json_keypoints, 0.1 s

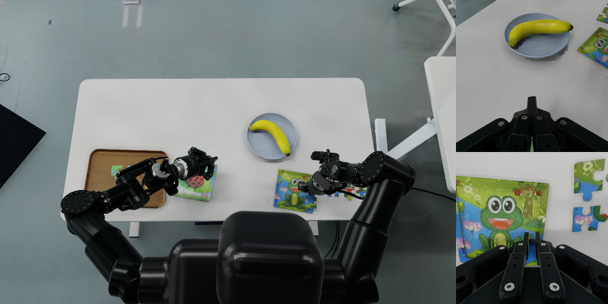R 305 -270 41, 0 0 -100, -7 -100 0, 12. L 390 89 128, 43 -60 -67, -82 -58 0, 0. Camera 20 29 1296, 32 1 -95, 3 -100 0
{"right": {"points": [304.4, -269.5, 161.1, 305.8, -254.1, 41.1, 303.6, -285.8, 41.2]}, "left": {"points": [338.6, 161.9, 207.9, 382.2, 83.6, 127.5, 398.5, 95.2, 127.6]}}

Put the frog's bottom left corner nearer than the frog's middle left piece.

{"right": {"points": [301.4, -293.1, 162.0, 302.4, -283.3, 42.0, 301.2, -303.3, 42.0]}, "left": {"points": [338.7, 162.1, 207.9, 382.3, 83.7, 127.5, 398.6, 95.3, 127.5]}}
